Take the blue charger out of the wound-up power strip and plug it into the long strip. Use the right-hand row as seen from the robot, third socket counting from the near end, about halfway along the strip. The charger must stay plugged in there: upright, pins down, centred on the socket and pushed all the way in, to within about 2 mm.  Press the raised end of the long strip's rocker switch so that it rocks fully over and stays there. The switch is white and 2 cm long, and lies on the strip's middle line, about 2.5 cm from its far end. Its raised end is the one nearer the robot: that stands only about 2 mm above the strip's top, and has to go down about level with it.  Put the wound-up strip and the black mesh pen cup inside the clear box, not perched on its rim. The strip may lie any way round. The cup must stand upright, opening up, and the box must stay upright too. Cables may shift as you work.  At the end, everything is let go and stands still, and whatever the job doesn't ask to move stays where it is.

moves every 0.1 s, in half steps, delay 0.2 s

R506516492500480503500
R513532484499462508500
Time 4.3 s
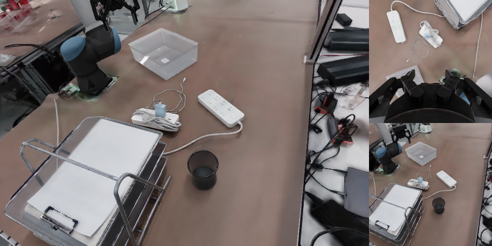C549 R440573422501600500408500461085

R519550476500440513500
R521558472500432516500
R522564471500426516494
R522566471500426516494
R522566473500426516493
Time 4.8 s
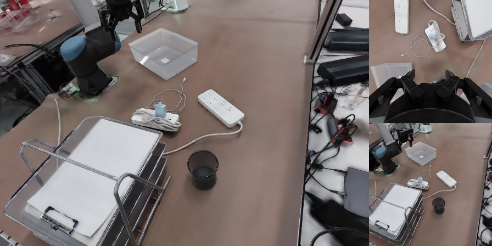C549 R443580418495600498425495434085

R521566472501426517500
R521566472501426517500
R522566471501426517500
R524566472500426516496
R522566473500426516500
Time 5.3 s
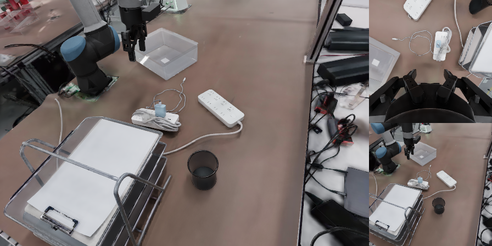C549 R448594410485599492475488404078

R521568472500426516493
R521566472500426518500
R521566472500426518500
R521566472501426517500
R521568472500426516500
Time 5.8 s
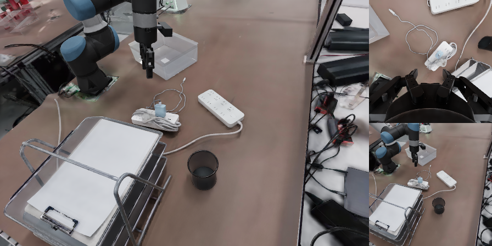C549 R454608403482596481535488407071

R521566472500426516500
R522566473500426516495
R522566473501426517495
R516554481502442514494
R510540487499458511500
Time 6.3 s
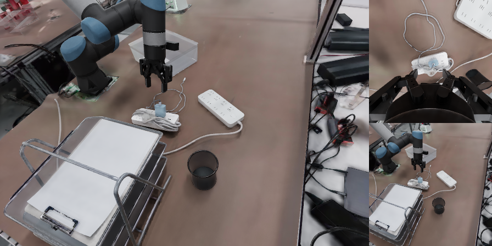C549 R461623395486594469585496448068

R502520496500480506500
R497512500500492503500
R494506502
R494506502
R495506504
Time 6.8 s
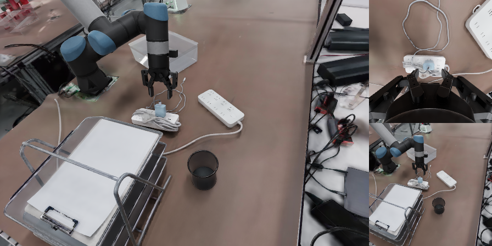C549 R464629392489593465596501471064

R495506504
R497504503
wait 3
R492534491
R487566482
R486582475
R489576475
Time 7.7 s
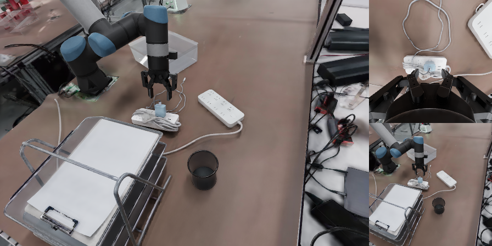C549 R462633392488593466595501470064

R493548482
R497524490
R500502497500498500460
R502500499500498500460
R502500499500500500460
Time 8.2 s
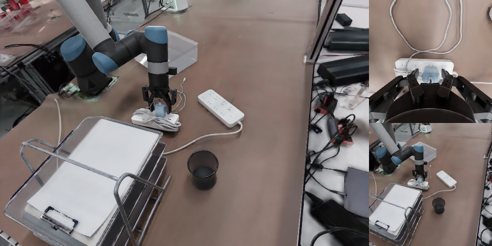C549 R460645388488593466595501470064

R502498499500500500460
R502498499500500500460
R502498499500500500460
R502498499500500500460
hold
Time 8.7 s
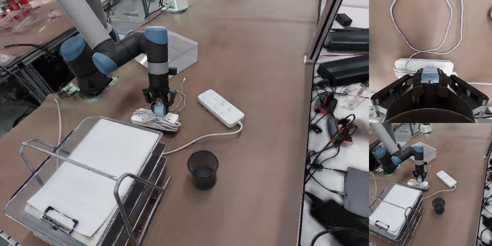C549 R460645388488593466596502471040

R505474509
R507448518
R539428522
R570428517
R608446510503512495490
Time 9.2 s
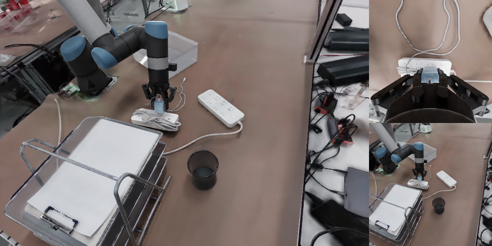C549 R461640390488593466596502471040

R622464504511524491490
R625490502520548483490
R618500502527560479490
R613508503532570476490
R613508503532570476490
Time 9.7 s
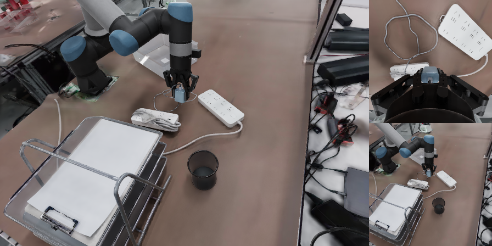C549 R483630391488596474591499458040

R612526502524556479490
R613544501518542484490
R589550500509520492490
R567544501504510499490
R533526501
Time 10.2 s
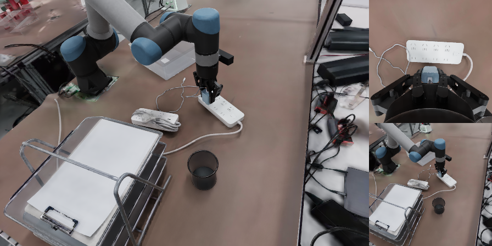C549 R511636392499600499559500419040

R514512501
hold
hold
hold
hold
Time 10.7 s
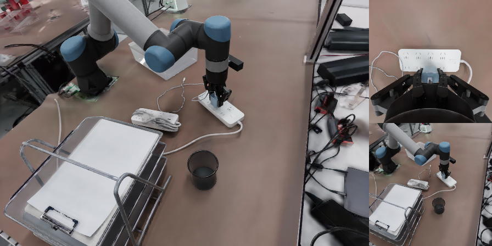C549 R517641392499600500557501418040

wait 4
R500502500
R500502500
R500504500
R500506500
R500506500
R498506501
R498504501
R498504501
hold
R500504500
R500506500
R500508500
R500506500
R500506500
R500508500
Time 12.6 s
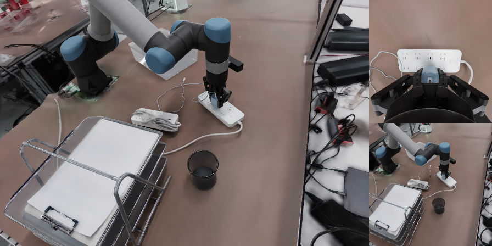C549 R517642392499600500557501418040

R500510500
R500510500
R500510500
R500510500
R500508500
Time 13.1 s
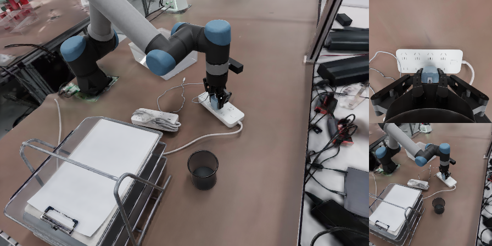C549 R517644392499600500557501418040

R500506500
R500506500
R500508500
R500508500
R500506500
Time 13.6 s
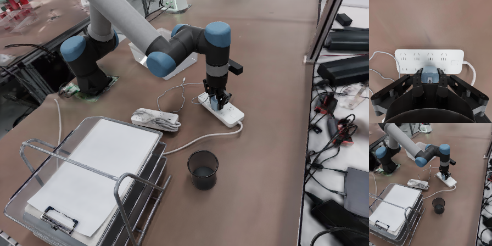C549 R517645392499600500557501418040

R500506500
R500506500
R500506500
R500506500
R498506501
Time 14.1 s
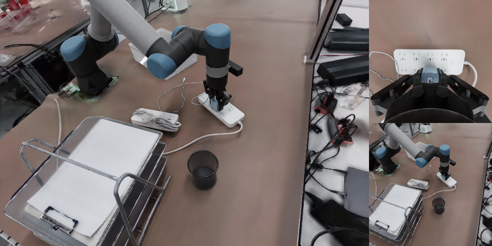C549 R517646392499600500557501418040

R500500500
hold
hold
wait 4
R500500500500500500522
R500500500500500500522
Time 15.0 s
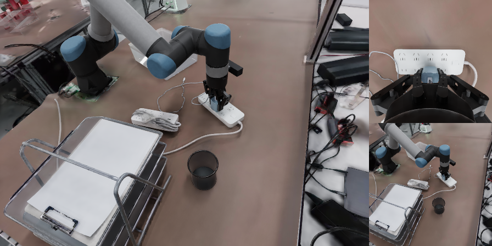C549 R517646392499600500557501418040

R500500500500500500522
R500500500500500500517
R500460500
R500420500
R521398485505500503485
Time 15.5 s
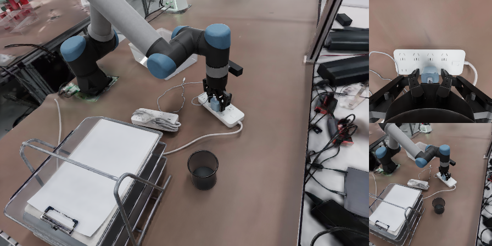C549 R517646392499600500557501418062

R542404469511500507485
R572456446519500513460
R585502436524500516466
R562566452518500511460
R527594477508500503469
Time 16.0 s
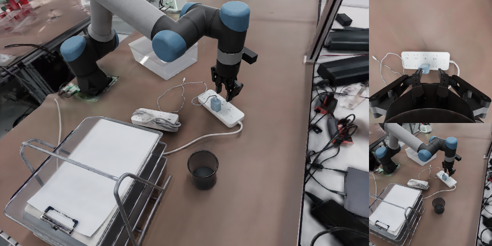C549 R524629388495600507556509418046

R502582496500500500484
R500548497500500500494
R499516498
R499506498
hold
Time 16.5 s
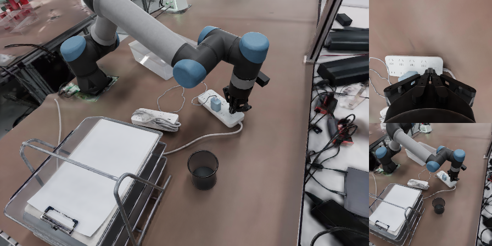C549 R532645381490598515556518419001

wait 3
R497500500
R496502498
R496502498
R499502498
R500504500
R500504500
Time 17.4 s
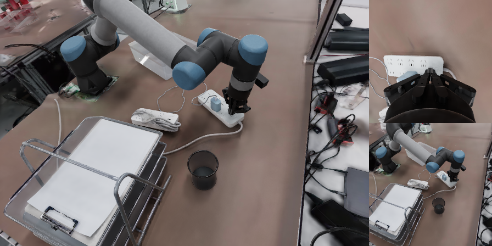C549 R531646381490598515556518419001

R500506500
R498506501
R498508501
R498506501
R500506500
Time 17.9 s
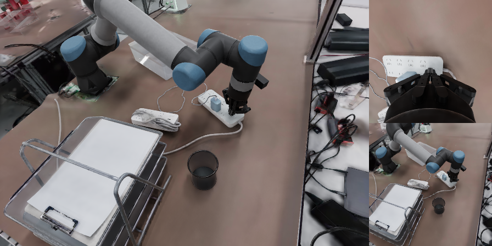C549 R531647381490598515556518419001

R498508501
R500500500
R500500500
hold
hold
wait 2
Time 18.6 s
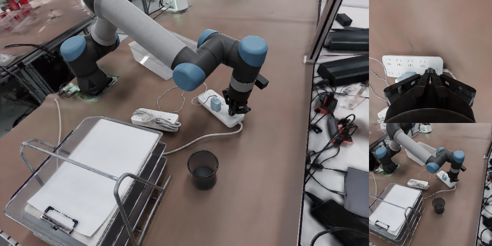C549 R532647381490598514556518419001

R496466495
R494428492
R471412454496510498514
R450420417492520497507
R429434382488528495517
R423440376488530495505
R420448372488530495518
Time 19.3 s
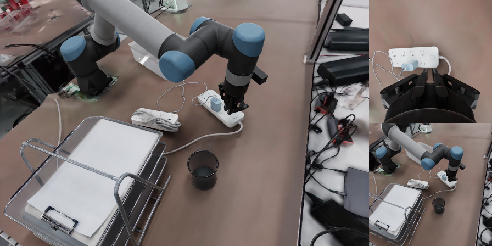C549 R525634371491599513549515414011

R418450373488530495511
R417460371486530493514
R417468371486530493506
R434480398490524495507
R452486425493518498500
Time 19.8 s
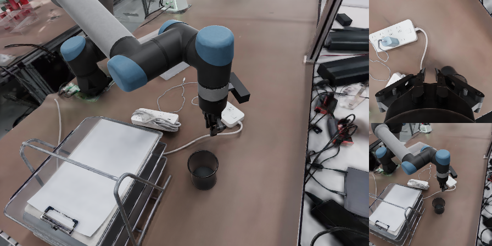C549 R507624342498600504528505404029

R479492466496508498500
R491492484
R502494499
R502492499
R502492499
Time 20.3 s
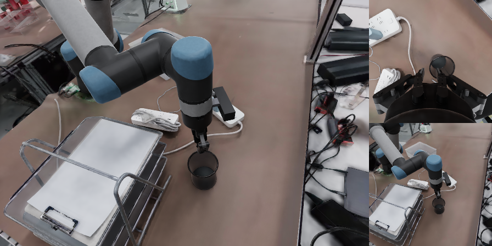C549 R498623330499600501519501402034

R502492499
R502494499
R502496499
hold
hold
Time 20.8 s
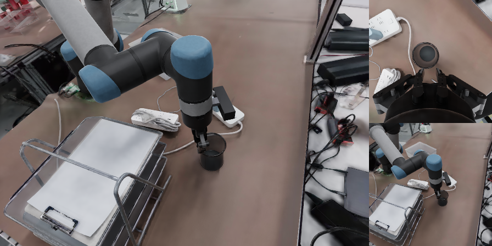C549 R499623330499600500519500402034

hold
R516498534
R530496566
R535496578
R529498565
